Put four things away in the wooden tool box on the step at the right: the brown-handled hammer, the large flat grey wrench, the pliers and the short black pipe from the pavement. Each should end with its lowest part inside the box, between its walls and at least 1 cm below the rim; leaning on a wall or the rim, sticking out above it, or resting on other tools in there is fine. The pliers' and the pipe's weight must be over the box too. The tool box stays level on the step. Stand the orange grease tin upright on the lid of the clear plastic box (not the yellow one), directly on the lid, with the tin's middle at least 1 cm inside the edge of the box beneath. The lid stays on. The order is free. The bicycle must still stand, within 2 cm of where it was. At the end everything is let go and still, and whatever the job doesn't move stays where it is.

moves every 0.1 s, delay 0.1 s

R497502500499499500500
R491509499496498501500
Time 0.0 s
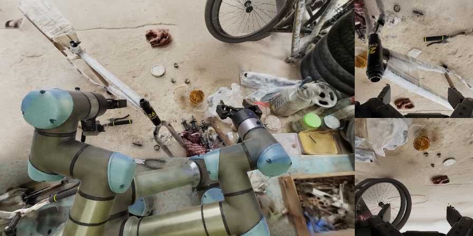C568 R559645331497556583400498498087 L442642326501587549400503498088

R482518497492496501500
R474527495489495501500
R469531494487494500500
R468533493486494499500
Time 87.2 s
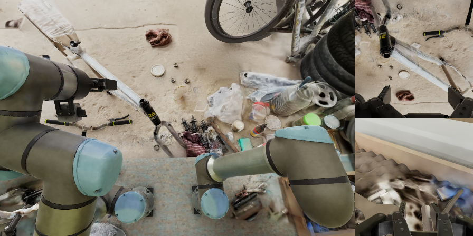C568 R694722233541567438417500445042 L442615326501587549400503498088

R501484500
R501481500
R501481500
R501481500
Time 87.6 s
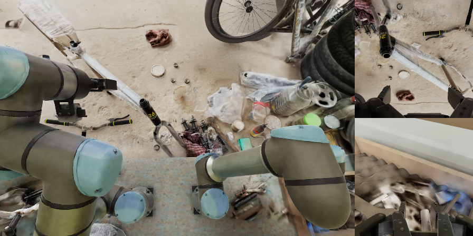C568 R694717233541567438417500445042 L442615326501587549400503498088

R501485500
R501491500
R501496500
R501497500
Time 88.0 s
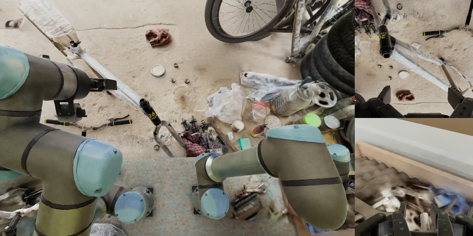C568 R694713233541567438417500445042 L442615326501587549400503498088

R501497500
R501498500
hold
hold
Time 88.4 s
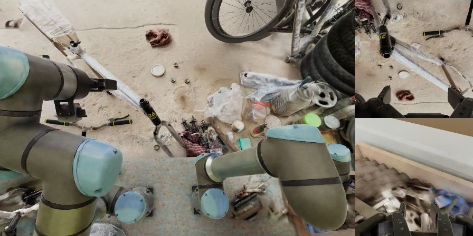C568 R694712233541567438417500445042 L442615326501587549400503498088

hold
R491498513502499500500
R466495544506496501500
R429494580511493503500
R395496598514491504500
R378502590514492506500
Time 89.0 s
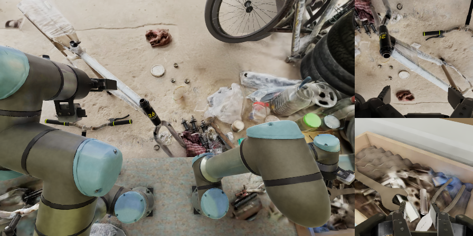C568 R679711251543573446420503440042 L442615326501587549400503498088

R384507567512494506500
R417508539508496505500
R460506516504498502500
R490503503
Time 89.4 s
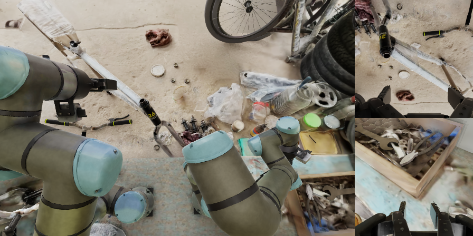C568 R643712274542582460424507436042 L442615326501587549400503498088

R499502500
hold
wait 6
R498509511502500501500
R489533539508498504500
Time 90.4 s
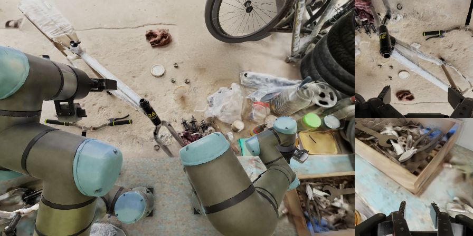C568 R642713275542582461424507435042 L442615326501587549400503498088

R472564577516497509500
R448591607522497515500
R459564574515499511500
R442569575515500514500
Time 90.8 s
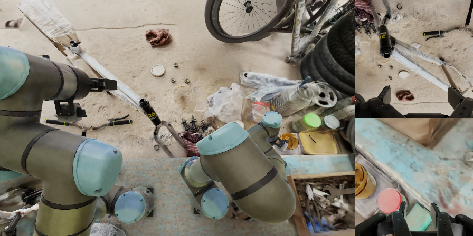C568 R630736302532592479425511435042 L442615326501587549400503498088

R422574576515501518500
R428567566512501516500
R429555549509502515500
R433547538506502514500
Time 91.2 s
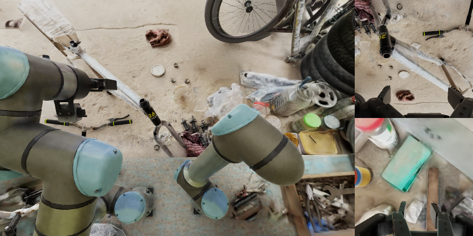C568 R607759326514599494422507437042 L442615326501587549400503498088

R429548537506502515500
R468521516502501507500
R493505504
hold
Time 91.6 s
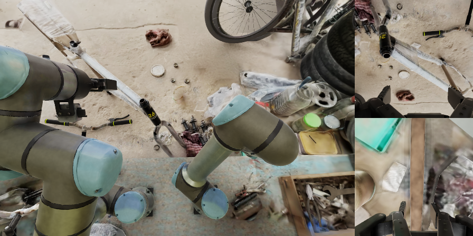C568 R588772336500600500421500439042 L442615326501587549400503498088

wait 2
R504503497500500500492
R507506495500500500492
R508507493500500500492
R507507493
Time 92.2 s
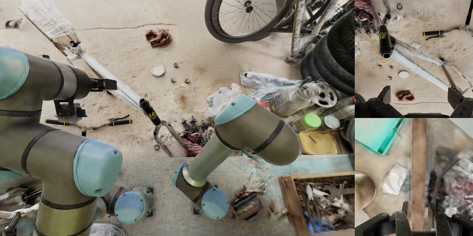C568 R589774335500600500421500439034 L442615326501587549400503498088

R505505494
R503507496
R501507499
R500509499
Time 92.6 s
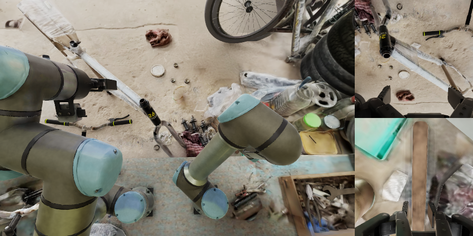C568 R591776333500600500421500439034 L442615326501587549400503498088

R500507500
R500507500
R500506500
R500505501
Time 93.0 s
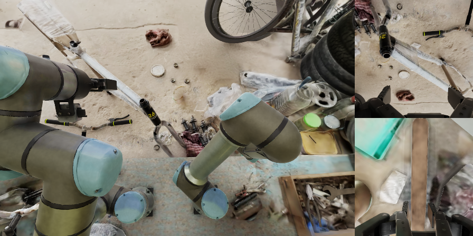C568 R591779333500600500421500439034 L442615326501587549400503498088

R500504501
R501504501
R501504500
R501503500
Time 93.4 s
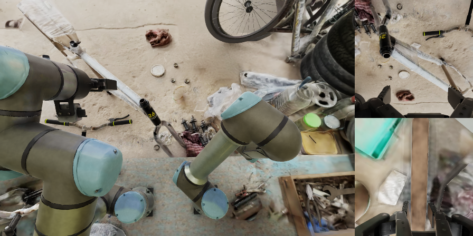C568 R591780333500600500421500439034 L442615326501587549400503498088

R500503500
R500503501
R500503501
R500503501
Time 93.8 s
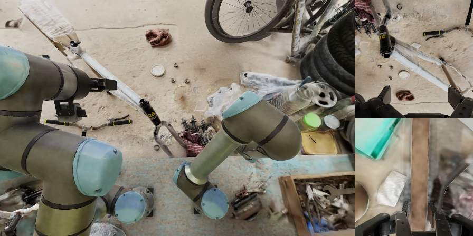C568 R591781333500600500421500439034 L442615326501587549400503498088

R500503500
R500503500
R500502501
R500502500
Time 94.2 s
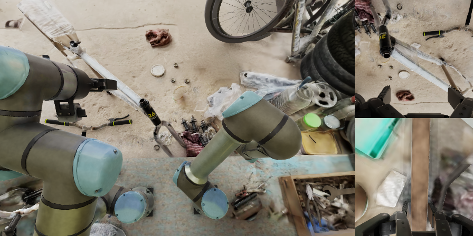C568 R591782333500600500421500439034 L442615326501587549400503498088

R500502501
R501503500
R500502500
hold
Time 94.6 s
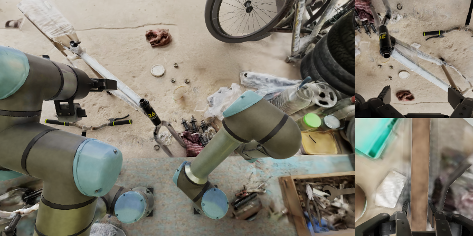C568 R591783333500600500421500439034 L442615326501587549400503498088

hold
hold
hold
R500500501500500500466
R500500501500500500466
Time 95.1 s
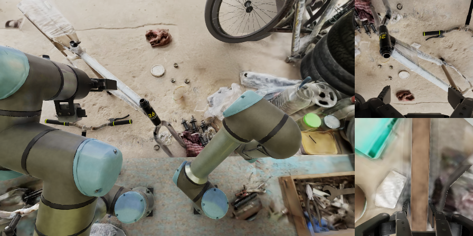C568 R591784333500600500421500439033 L442615326501587549400503498088

R500500501500500500467
R500500500500500500472
R500500500500500500472
R500500500500500500472
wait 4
R501500500500501500490
R502500501500502500490
R503500502500503500490
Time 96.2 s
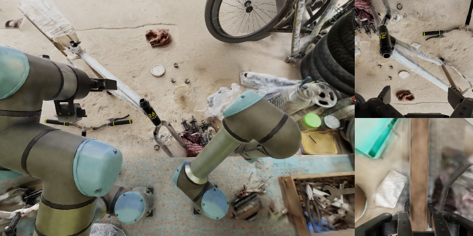C568 R591783333500600500420500439028 L442615326501587549400503498088

R503500502500503500490
R503500501500503500490
R502500501500503500490
R502501501
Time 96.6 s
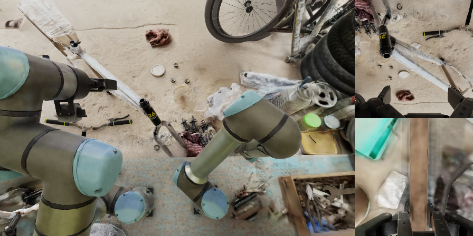C568 R592783334500600500418500442028 L442615326501587549400503498088

hold
hold
hold
hold
R500500501500500500514
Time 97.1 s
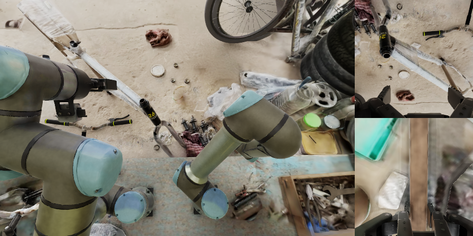C568 R592784334500600500418500443028 L442615326501587549400503498088

R500500502
R497500507
R493500511500500500496
R490501514500500500490
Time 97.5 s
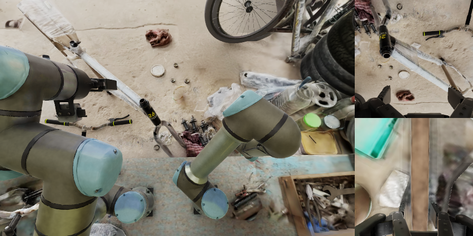C568 R592783335500600500418500443042 L442615326501587549400503498088

R490501513500500500490
R490501513
R490500513
R490501513
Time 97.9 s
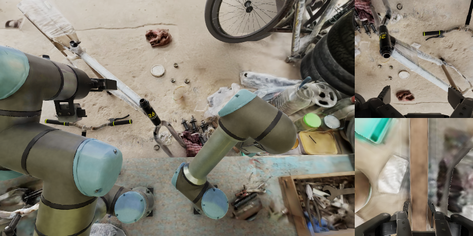C568 R588783341500600500418500443032 L442615326501587549400503498088

R491501512
R494501508
R495500507
R494500508
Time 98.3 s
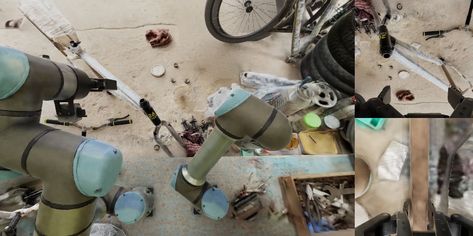C568 R586784345500600500418500443032 L442615326501587549400503498088

R493501509
R493501508
R494501507
R495500507
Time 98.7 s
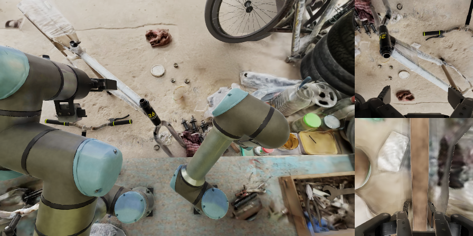C568 R583784348500600500418500443032 L442615326501587549400503498088

R496501506
R496501505
R496501505
R496500504
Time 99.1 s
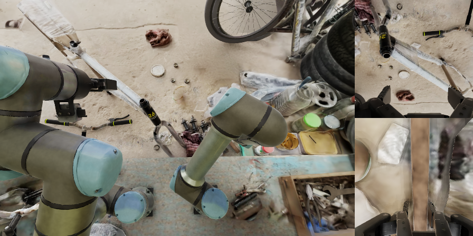C568 R582784350500600500418500443032 L442615326501587549400503498088

R497500504
R497501503
R498501503
R498501502
